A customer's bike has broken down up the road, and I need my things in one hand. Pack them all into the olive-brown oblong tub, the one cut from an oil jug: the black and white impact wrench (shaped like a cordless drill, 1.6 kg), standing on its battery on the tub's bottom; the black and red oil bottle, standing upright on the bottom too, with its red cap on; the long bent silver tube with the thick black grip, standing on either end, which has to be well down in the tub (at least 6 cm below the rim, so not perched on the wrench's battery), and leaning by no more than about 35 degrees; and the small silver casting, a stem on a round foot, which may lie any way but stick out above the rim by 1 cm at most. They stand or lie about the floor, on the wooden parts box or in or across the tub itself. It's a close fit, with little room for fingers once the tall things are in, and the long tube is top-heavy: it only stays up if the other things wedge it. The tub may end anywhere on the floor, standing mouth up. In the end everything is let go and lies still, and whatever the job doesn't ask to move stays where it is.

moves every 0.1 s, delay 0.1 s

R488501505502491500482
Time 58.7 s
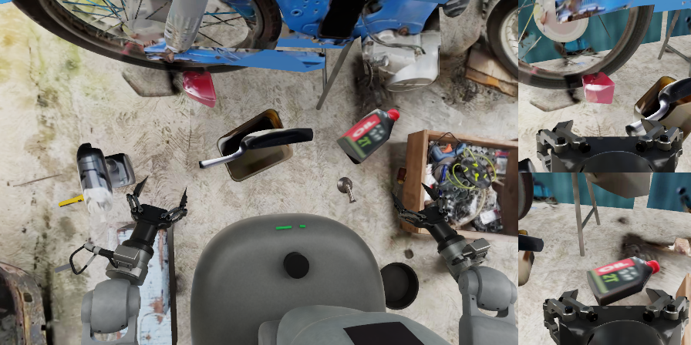C581 R634699252477558578596502528097e626625114 L468692258519554582597501477097e459616116

R476503510504482500483
R460507519505476499488
R447509524506472499500e541516541
R439509527507471499500e538520550
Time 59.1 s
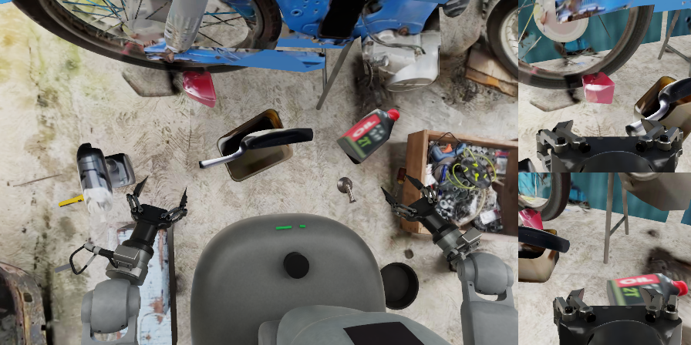C581 R622700258456553573585499552080e636629122 L468692258519554582597501477097e459616116

R440512525506471498500
R438511525507470497500
R439511525509469496500
R438512524509468496500
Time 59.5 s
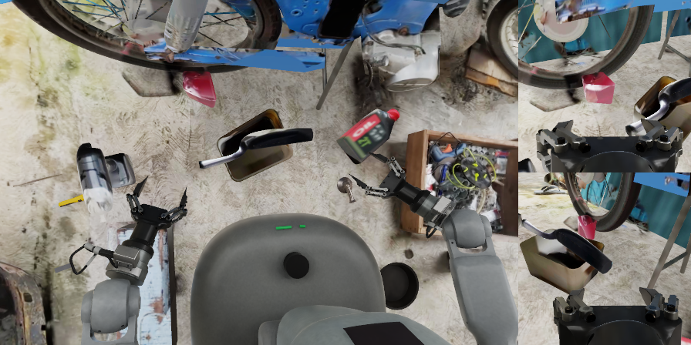C581 R597703271430548553555488583080e648638146 L468692258519554582597501477097e459616116

R439513524508468495500
R440514524508468494500
R439514523508468495500
R441518518505475496500
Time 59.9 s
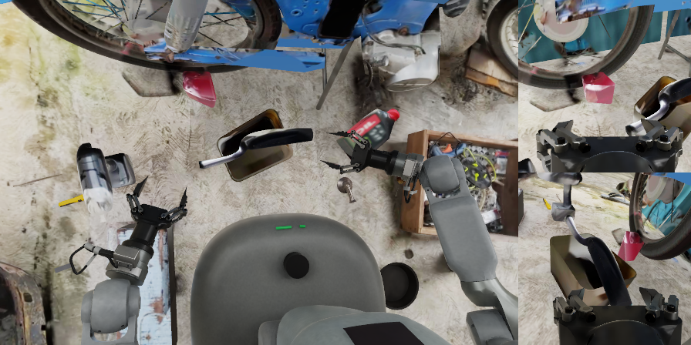C581 R574707283416549523510473596080e648646178 L468692258519554582597501477097e459616116

R444521514503482497500
R453522504501490499500
R462520502500496500500
R481514498
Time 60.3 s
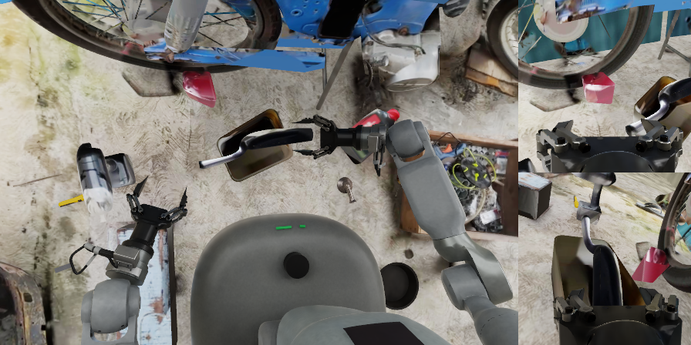C581 R554714290415552506488468594080e637649199 L468692258519554582597501477097e459616116

R492503500
hold
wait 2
R491506502
R482512502
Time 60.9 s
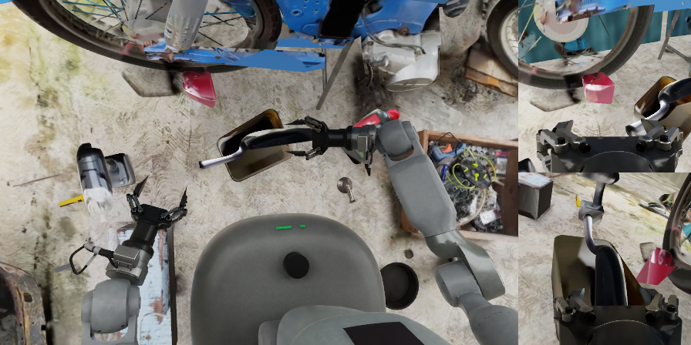C581 R550717290415552505487468594080e634650201 L468692258519554582597501477097e459616116

R475514500500500499500
R475515500
R479511500
R485509499
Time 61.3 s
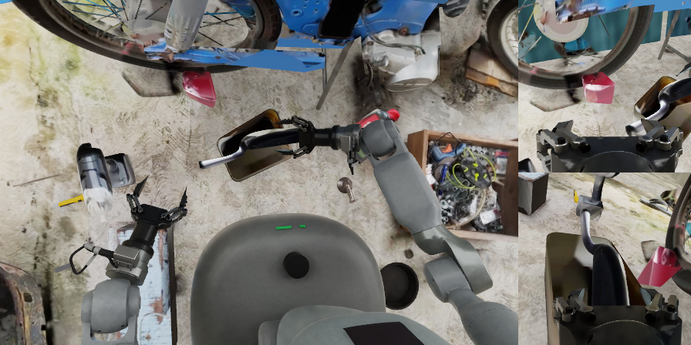C581 R542722291415553506487468594080e629651203 L468692258519554582597501477097e459616116

R492505499500500500460e501498505
R497502499500500500460e504498504
R503502499500500499460
R503501501500500500460
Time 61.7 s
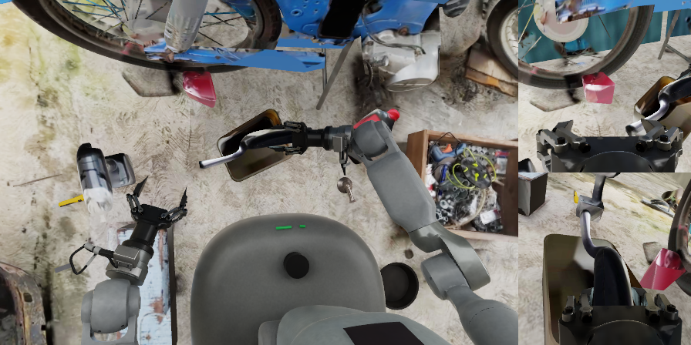C581 R538724291415552506487468594054e627651205 L468692258519554582597501477097e459616116

R503501501500500500460
R502501501499500500460
R502501501
R502501501
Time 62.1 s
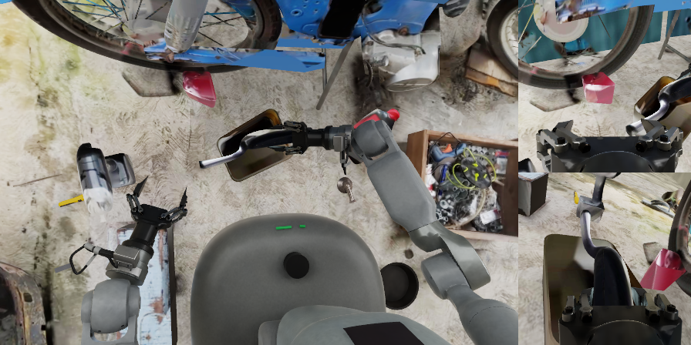C581 R538724291415552505486468594054e627651205 L468692258519554582597501477097e459616116

R502501501
R502501501
R502501501
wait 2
R502491500500501499490
R502482500
R511478498502509502490
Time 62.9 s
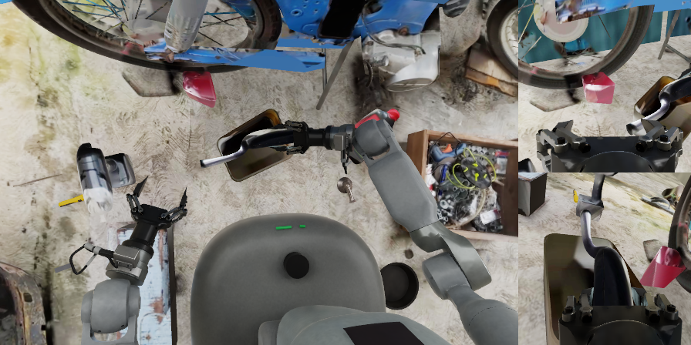C581 R540723291416554505487470595054e629651203 L468692258519554582597501477097e459616116

R518477498503516505490
R540484490502520505490
R555484491503522506490
R564487490504522505490
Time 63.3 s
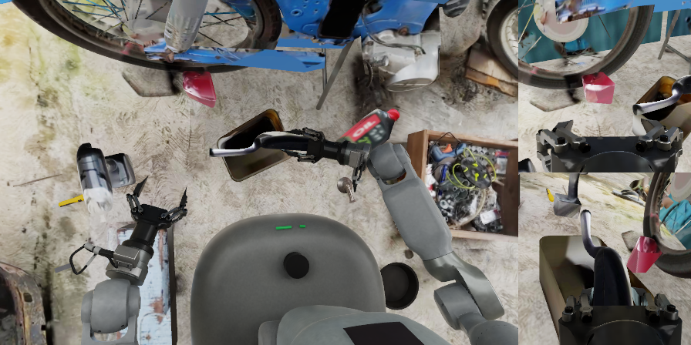C581 R552719287418550527512469594054e637651185 L468692258519554582597501477097e459616116

R564490489503521504490
R563490489502520504490
R563490490502521503490
R563491489502522502490
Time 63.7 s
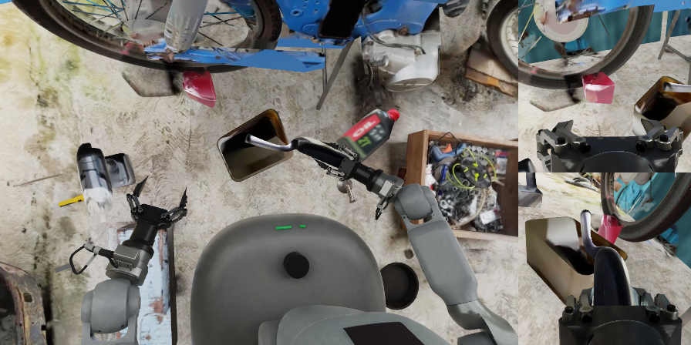C581 R579718280428546553542468585054e645645159 L468692258519554582597501477097e459616116

R562491488501522501490
R562491488501522501490
R562490489501523500490
R562491488500524500490
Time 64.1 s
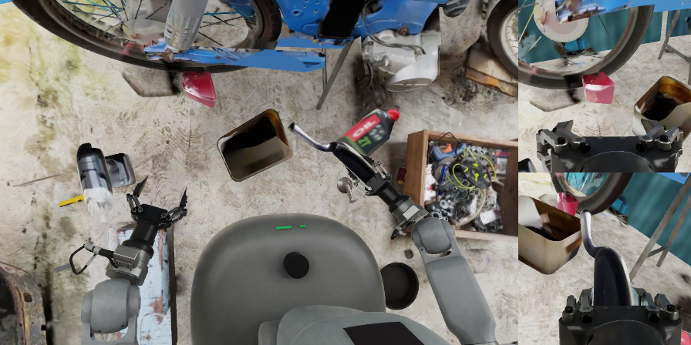C581 R606718273450546573567468567054e644638140 L468692258519554582597501477097e459616116

R561490487499524500490
R562490487499524500490
R561490488500524500490
R562490487500524499490
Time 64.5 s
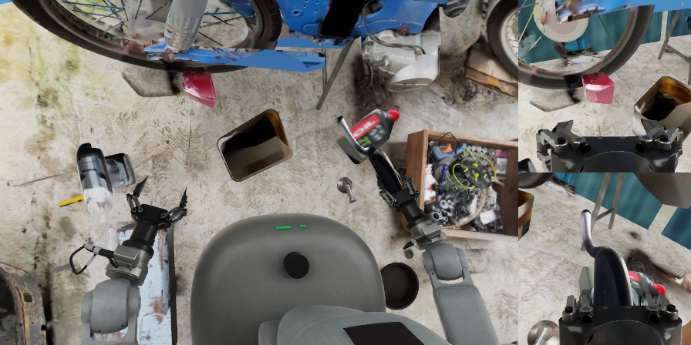C581 R633718265478550584586469541054e638632127 L468692258519554582597501477097e459616116

R562490486500524499490
R562490486500524500490
R562490486501524500490e490496491
R563490485501524500490e495496494
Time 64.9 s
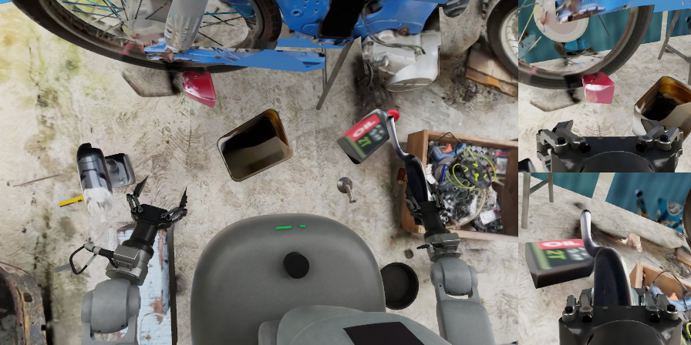C581 R659717256510552585594468509054e629631120 L468692258519554582597501477097e459616116

R562491485501522500490
R562490486502522500490
R563492485502522500490
R556495487502520500490e501506507
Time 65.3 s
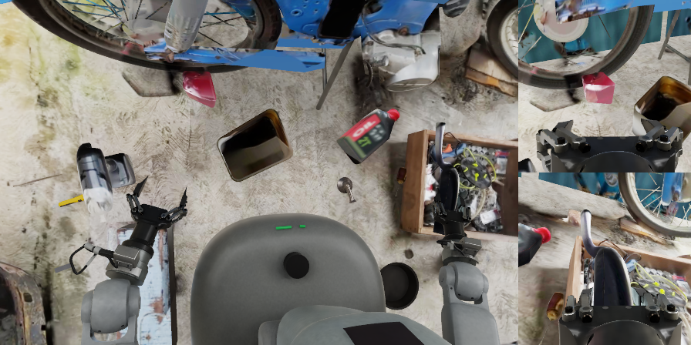C581 R684716248537553576592468478054e626631120 L468692258519554582597501477097e459616116

R550497488502518500490e507505508
R532504495501510499490
R519509500502506499490
R507506502502503500490
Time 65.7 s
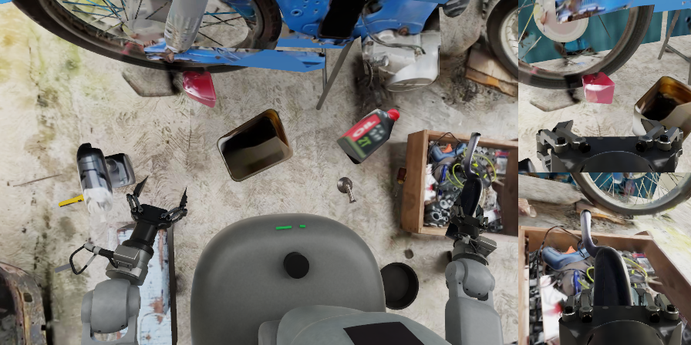C581 R701718242553552567585468458054e626634123 L468692258519554582597501477097e459616116

R501500503e506498501
R499495504e507496499
R499494505
R499494504
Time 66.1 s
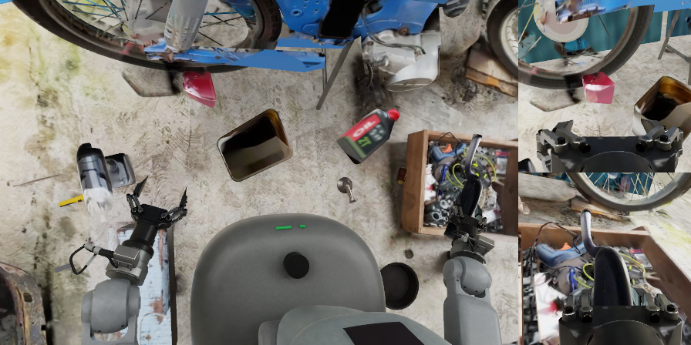C581 R703720242554553566584469456054e627635124 L468692258519554582597501477097e459616116

R499494504
R499494504
R499494504
R499494504
R499495504
R500497503
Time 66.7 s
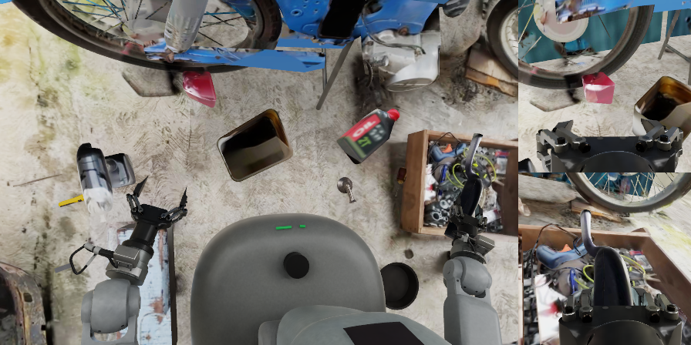C581 R702719242554552566584469456054e627635124 L468692258519554582597501477097e459616116

hold
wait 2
R499505502
R499510502
R499515501
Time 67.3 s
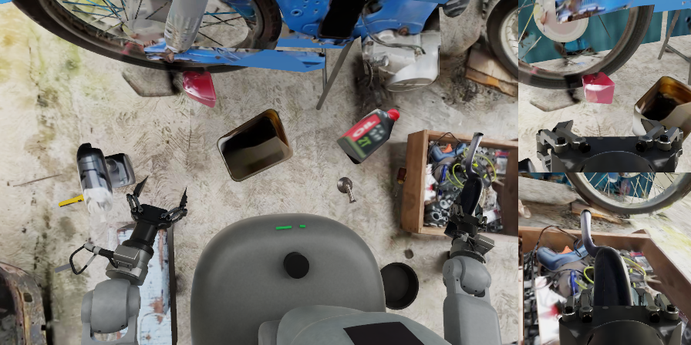C581 R702720243554551567584469456054e628635125 L468692258519554582597501477097e459616116

R500517500e511500506
R500514500e513498504
R499510500
R499505500
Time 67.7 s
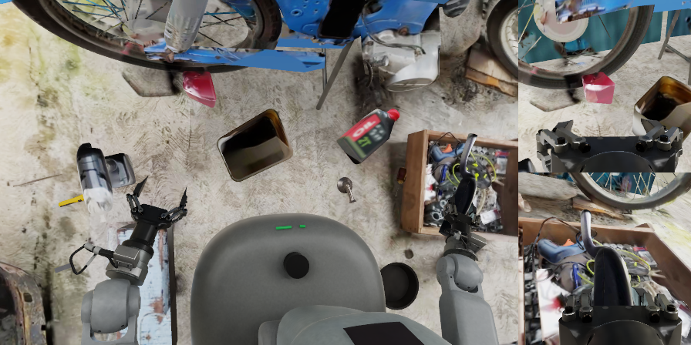C581 R702725243554551567584469456054e630635126 L468692258519554582597501477097e459616116

R500503500
R501502501
Re505498501
Re505498500
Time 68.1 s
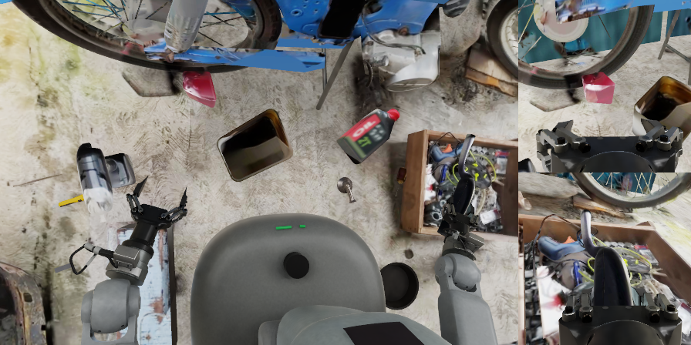C581 R702726243554551567584469456054e631636127 L468692258519554582597501477097e459616116

hold
hold
hold
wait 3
R500500499499499500517
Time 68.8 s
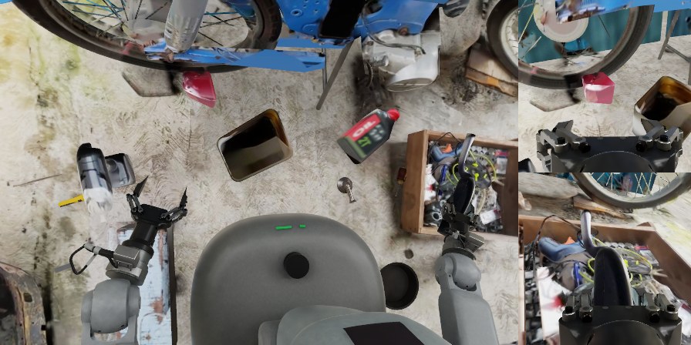C581 R702726243554551567584469456054e632635127 L468692258519554582597501477097e459616116

R500500499499499500517
R500500500500500500515
R498503499500500501505
R498504498
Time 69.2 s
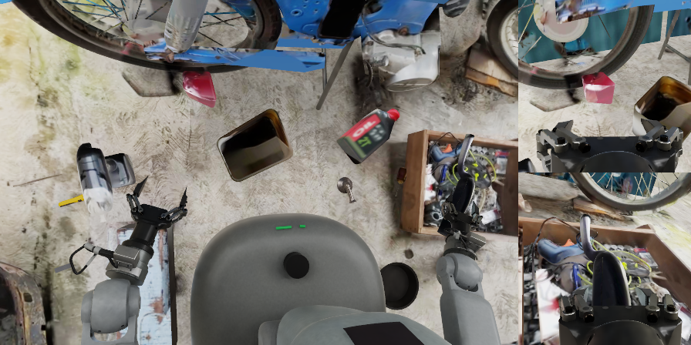C581 R703725244554551568584469457069e633635127 L468692258519554582597501477097e459616116

R498504497
R499504497
R492497489
R485491480
R481489476498499500500
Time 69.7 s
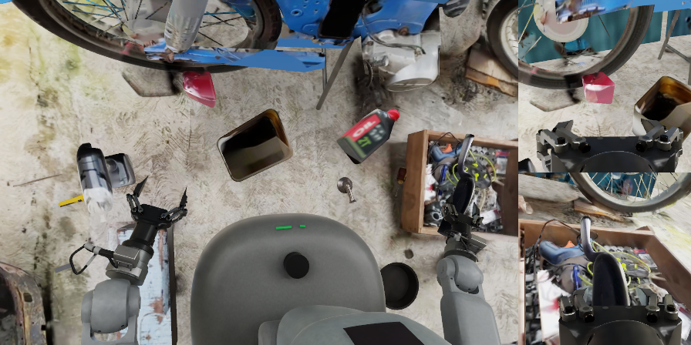C581 R701723242553550568585469457070e632633125 L468692258519554582597501477097e459616116

R482488478
R483491485498493496500e510477483
R484495490497487492500e520476488
R482501493494482490500
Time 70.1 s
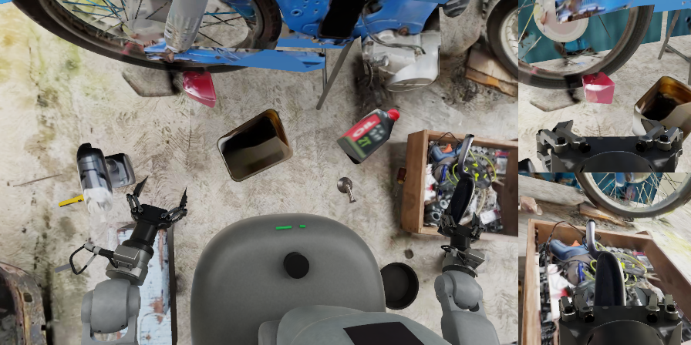C581 R695718236552549570585466460070e631626117 L468692258519554582597501477097e459616116

R482503495494481490500
R478505496493478487464
R474507497491475485464
R470510498490473484474
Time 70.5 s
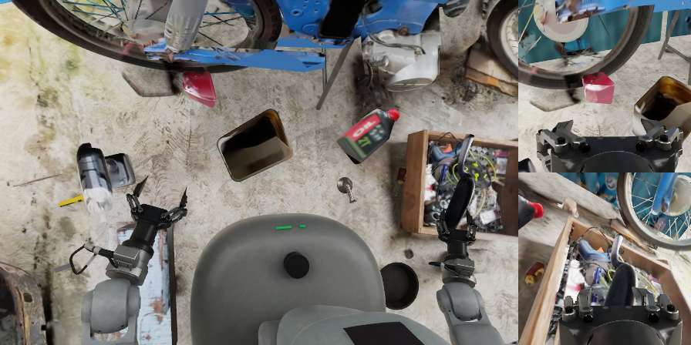C581 R687717235537547580584446493051e642617115 L468692258519554582597501477097e459616116

R470509501490471483491
R469511501490471483500
R469511502491471483500e528486514
R469512502491471482500e527487517
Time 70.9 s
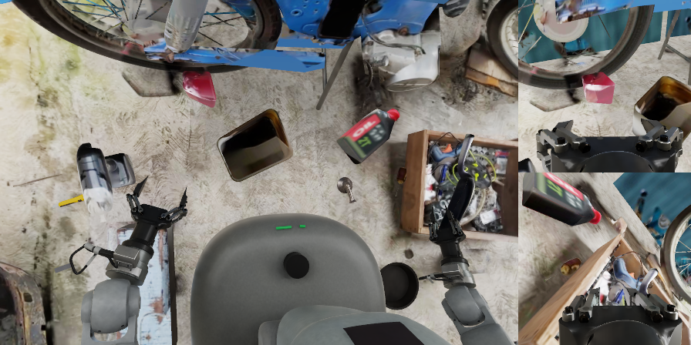C581 R674719237513551585562429534034e654610119 L468692258519554582597501477097e459616116

R470512501491472482500
R469511502491472482500
R467510503492471482500
R467509504493470482500
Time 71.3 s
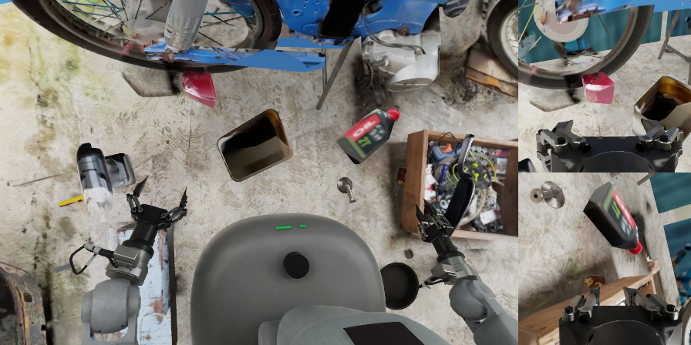C581 R662723239493561579521424561034e666604127 L468692258519554582597501477097e459616116

R468509504494470483500
R470508504495470483500
R471509504495470483500
R471508504496470483500
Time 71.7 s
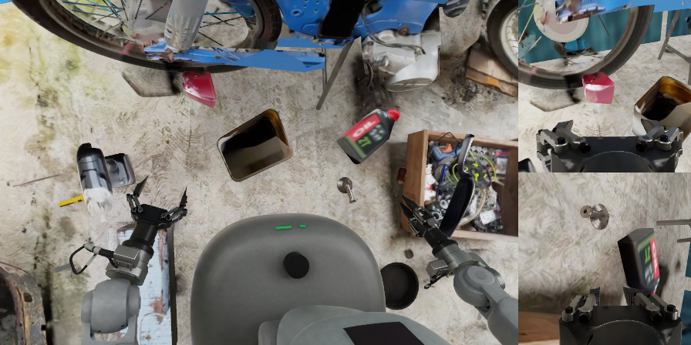C581 R649726242477572565472431567034e677600140 L468692258519554582597501477097e459616116

R472507503497469483500
R473508502497469484500
R473508502497469485500
R474508502498470485500
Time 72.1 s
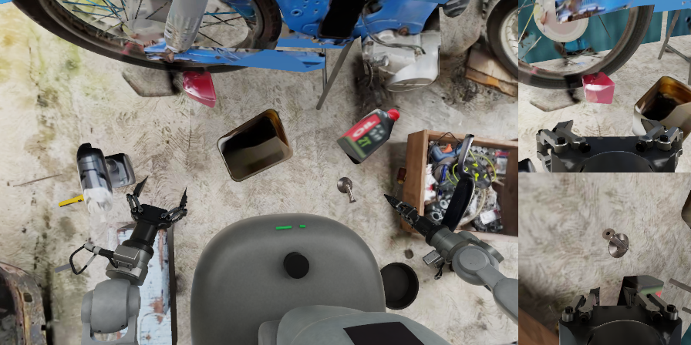C581 R638728245469582548430446547034e683599154 L468692258519554582597501477097e459616116

R474507502498470485500
R474508502498470485500
R474509504498470485500
R473512503498472487500
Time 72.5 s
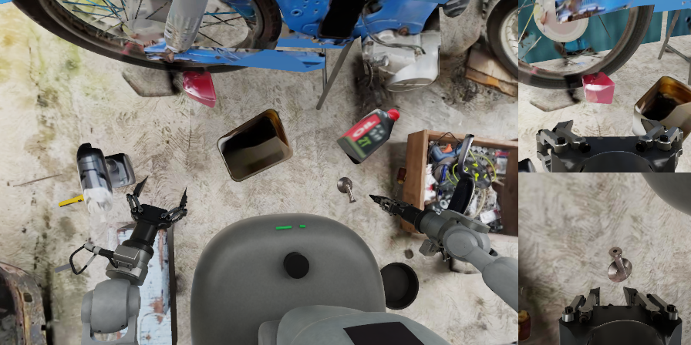C581 R628731247472591530406468509034e683604163 L468692258519554582597501477097e459616116

R472513504498474488500
R477521504499483492500
R480526506500491497500
R490520500499496499500e492514512
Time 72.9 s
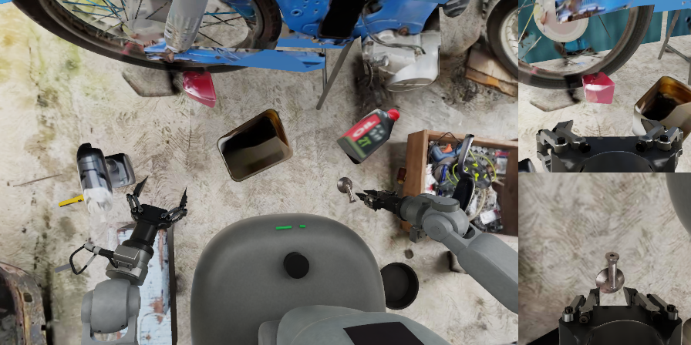C581 R619737250479596519404483478034e679615171 L468692258519554582597501477097e459616116

R495507501e499503509
R500502500
hold
R500501502
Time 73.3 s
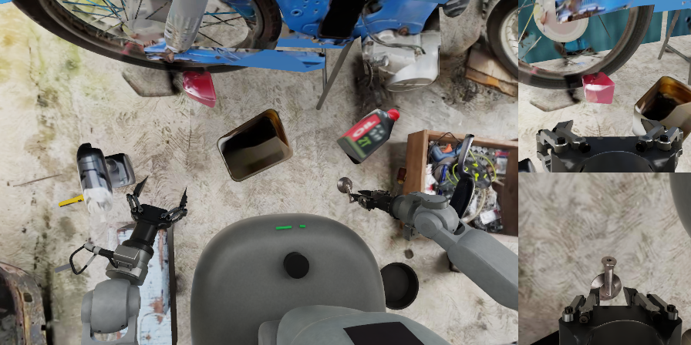C581 R617741249478596517404483476034e678618173 L468692258519554582597501477097e459616116

R500501502
R501501502
hold
hold
